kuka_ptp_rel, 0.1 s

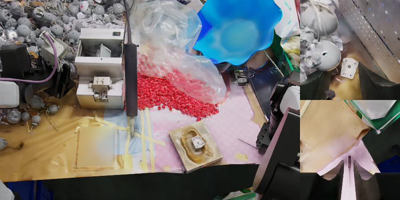R joints -16 107 67 -53 16 96, 302 -330 16, -11 -25 -96, -93 38 1, 16. L joints 13 106 45 22 33 24, 425 242 25, 76 -39 -53, -46 -89 0, 42. Camera -64 -85 813, 50 8 -86, 16 -99 0

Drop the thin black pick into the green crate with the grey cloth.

R: PTP_REL {A1 0.00, A2 0.00, A3 -0.01, A4 -0.06, A5 0.00, A6 -0.10}
R: GRIP(10.1)
L: PTP_REL {A1 0.00, A2 -0.08, A3 0.12, A4 -0.48, A5 0.03, A6 0.05}
L: GRIP(35.3)
